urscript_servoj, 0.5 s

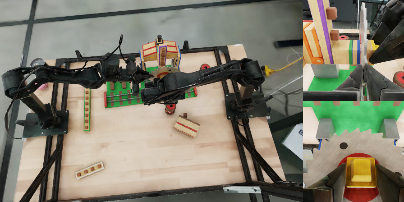R joints 2 110 94 -73 45 -90, 111 -93 177, 70 2 -71, -4 100 -1, 31. L joints 22 101 53 31 16 6, 131 -30 190, 5 -96 -26, -100 -5 -1, 3. Camera -261 -15 890, 36 -2 -93, -9 -100 -2
servoj([0.0350, 1.9282, 1.6418, -1.2739, 0.7861, -1.5746]) # right
rq_move(156) # right
servoj([0.3766, 1.7665, 0.9314, 0.5418, 0.2860, 0.1014]) # left
rq_move(246) # left

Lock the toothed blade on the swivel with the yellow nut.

servoj([0.0190, 1.9299, 1.6439, -1.2676, 0.7956, -1.5814]) # right
rq_move(255) # right
rq_move(255) # left
